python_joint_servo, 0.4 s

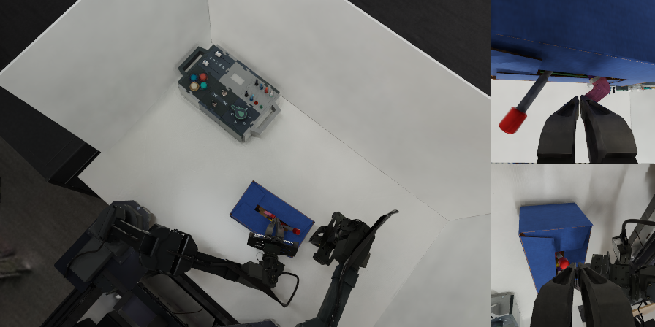R joints 6 13 6 16 88 89, 338 -192 218, -33 26 -91, -94 -14 30, 0. L joints -70 37 -4 58 77 59, 320 -78 151, 74 36 -56, -43 90 2, 0. Camera 205 -39 1269, 17 13 -98, 64 -77 1
right.servo_j([0.103, 0.221, 0.112, 0.283, 1.537, 1.547])
right.gripper.move(0.000)
left.servo_j([-1.227, 0.640, -0.061, 1.008, 1.338, 1.035])
left.gripper.move(0.000)

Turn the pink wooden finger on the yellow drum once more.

left.servo_j([-1.193, 0.537, 0.156, 1.052, 1.258, 0.927])
